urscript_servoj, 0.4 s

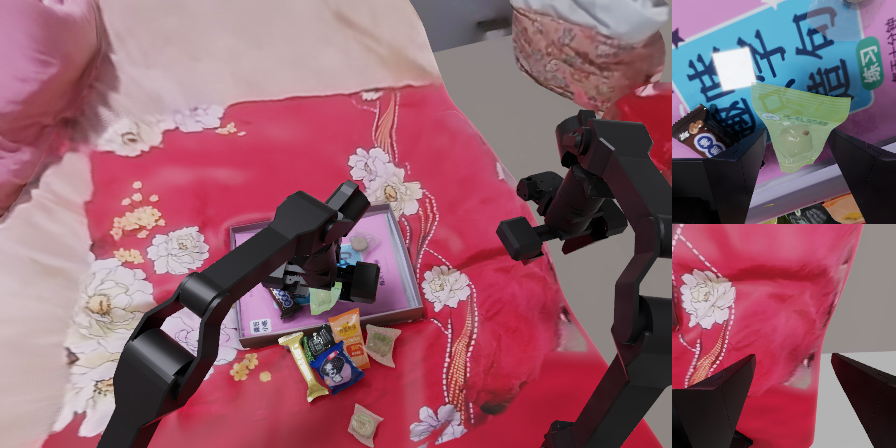R joints -63 106 88 -74 0 -24, 321 -402 108, -3 0 -100, 14 -99 -1, 69. L joints 9 141 124 -67 0 -25, 352 -44 19, 6 -7 -100, -34 -94 4, 55. Camera -57 -3 803, 57 -9 -82, -15 -99 0
servoj([-1.1056, 1.8418, 1.5414, -1.2996, 0.0060, -0.4134]) # right
rq_move(49) # right
servoj([0.1590, 2.4665, 2.1603, -1.1731, 0.0008, -0.4407]) # left
rq_move(93) # left

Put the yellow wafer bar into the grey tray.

rq_move(46) # right
servoj([0.1564, 2.4076, 2.2012, -1.2534, 0.0022, -0.4764]) # left
rq_move(59) # left
